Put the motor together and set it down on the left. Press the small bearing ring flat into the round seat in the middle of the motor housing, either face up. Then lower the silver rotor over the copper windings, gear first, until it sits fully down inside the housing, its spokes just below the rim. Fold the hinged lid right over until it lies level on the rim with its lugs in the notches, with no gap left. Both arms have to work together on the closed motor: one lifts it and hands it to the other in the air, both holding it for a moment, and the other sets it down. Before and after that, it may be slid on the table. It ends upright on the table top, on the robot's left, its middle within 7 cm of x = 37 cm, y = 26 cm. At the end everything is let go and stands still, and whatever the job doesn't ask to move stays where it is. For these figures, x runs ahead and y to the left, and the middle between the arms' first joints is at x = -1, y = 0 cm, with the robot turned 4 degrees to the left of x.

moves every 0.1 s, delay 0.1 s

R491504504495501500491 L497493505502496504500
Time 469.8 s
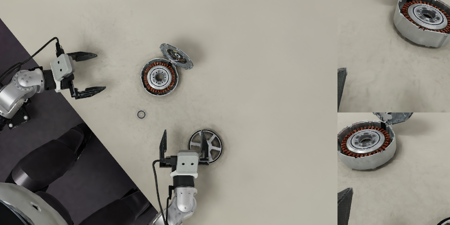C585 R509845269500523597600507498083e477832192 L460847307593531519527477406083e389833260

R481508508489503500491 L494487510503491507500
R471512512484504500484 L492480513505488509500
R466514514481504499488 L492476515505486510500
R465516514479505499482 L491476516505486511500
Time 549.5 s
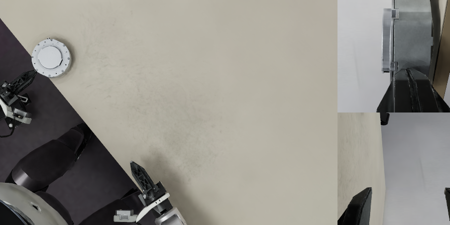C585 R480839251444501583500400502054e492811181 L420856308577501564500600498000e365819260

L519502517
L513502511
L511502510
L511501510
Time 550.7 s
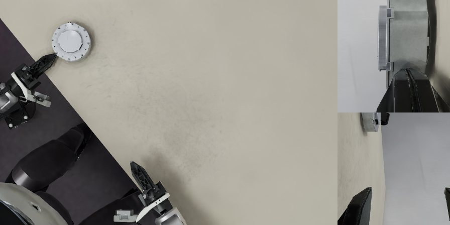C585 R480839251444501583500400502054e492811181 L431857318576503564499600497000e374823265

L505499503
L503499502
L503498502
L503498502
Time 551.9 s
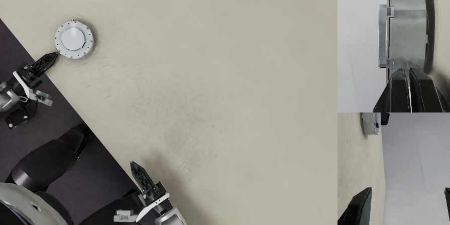C585 R480839251444501583500400502054e492811181 L430857317576503564498600498005e374822265

L478467480500500499525
L486462485501500498534
L493467488500500497521
L498480494500500497511
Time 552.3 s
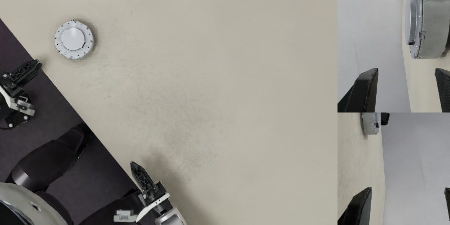C585 R480839251444501583500400502054e492811181 L422848311576503564498600498044e363813262

L499490498
L500496500
hold
hold
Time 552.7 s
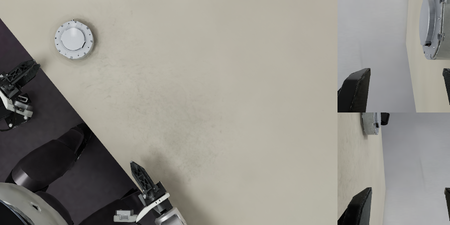C585 R480839251444501583500400502054e492811181 L422845310576502564500600498050e361811262

hold
hold
hold
hold
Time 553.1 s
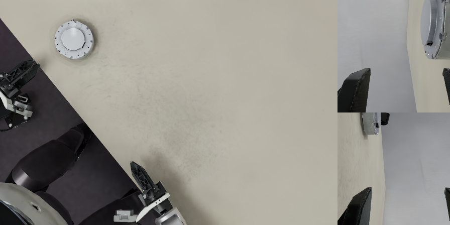C585 R480839251444501583500400502054e492811181 L422844310576502565500600498050e361810262

hold
hold
hold
hold
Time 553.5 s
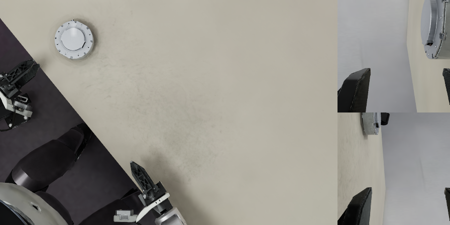C585 R480839251444501583500400502054e492811181 L422844310576502565500600498050e361810262

hold
hold
hold
hold
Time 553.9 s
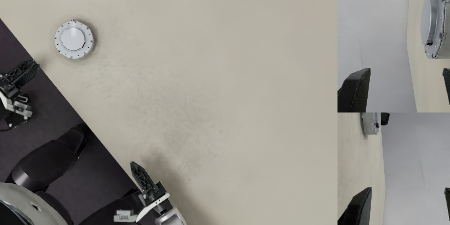C585 R480839251444501583500400502054e492811181 L422844310576502565500600498050e361810262

hold
hold
hold
hold
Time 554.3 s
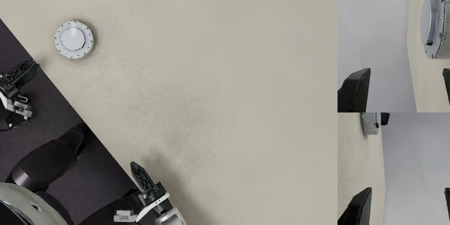C585 R480839251444501583500400502054e492811181 L422844310576502565500600498050e361810262

done
